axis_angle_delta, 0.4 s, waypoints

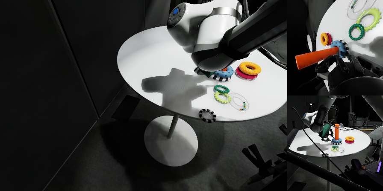R 592 34 59, -4 -73 -69, 2 69 -73, 35. Camera 265 536 423, 62 -29 -73, -42 -91 1

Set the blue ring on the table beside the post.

position: 0.3 -1.0 -1.6; rotation: 0.64 -0.51 0.58 1.1; gripper: 3.5
